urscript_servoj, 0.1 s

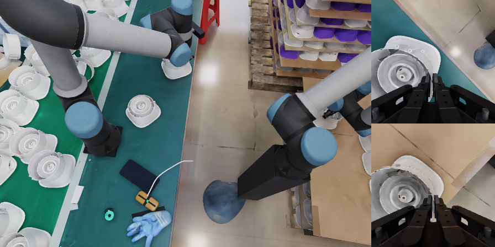R joints -237 -41 127 -177 -90 85, 356 -700 104, 0 0 -100, -62 79 0, 3. L joints -233 -81 119 -128 -90 -8, 394 102 401, 0 0 -100, -71 -71 0, 4. Camera -293 4 1205, 42 5 -91, 12 -99 0
servoj([-4.1381, -0.7081, 2.2201, -3.0817, -1.5676, 1.4800]) # right
rq_move(245) # right
servoj([-4.0640, -1.4149, 2.0793, -2.2379, -1.5753, -0.1385]) # left
rq_move(242) # left

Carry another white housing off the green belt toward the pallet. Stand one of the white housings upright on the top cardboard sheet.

servoj([-4.1373, -0.6998, 2.2158, -3.0881, -1.5675, 1.4808]) # right
rq_move(255) # right
servoj([-4.0641, -1.4076, 2.0823, -2.2461, -1.5751, -0.1384]) # left
rq_move(254) # left
